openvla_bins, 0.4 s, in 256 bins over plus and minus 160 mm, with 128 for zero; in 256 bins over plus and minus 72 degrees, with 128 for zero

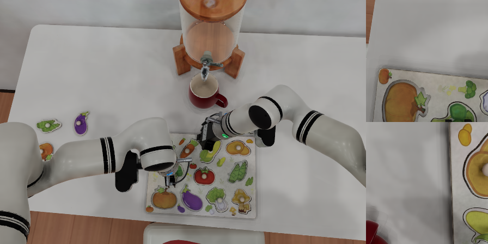R 51 44 840, -35 21 91, -13 95 -27, 0. L -32 135 811, 5 28 96, -7 -96 28, 19. Camera 836, -5 -28 -96

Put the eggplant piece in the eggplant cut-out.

128 128 128 128 128 128 0 126 131 127 128 128 128 72
